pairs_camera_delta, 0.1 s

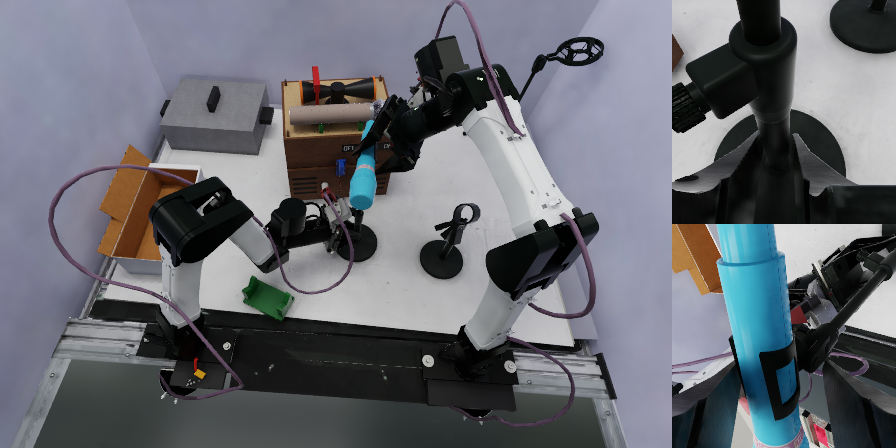R 65 -126 705, -60 18 78, 70 60 40, 54. L 49 16 913, 93 -18 33, 33 81 -48, 17. Camera 849, 2 -53 -85

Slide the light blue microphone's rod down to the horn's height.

R: position x=-4 y=-10 z=-5 rotation rx=+2.9 ry=-1.2 rz=+0.3 grip=-43 | L: position x=+1 y=-4 z=-3 rotation rx=-0.7 ry=+1.0 rz=-1.3 grip=-17
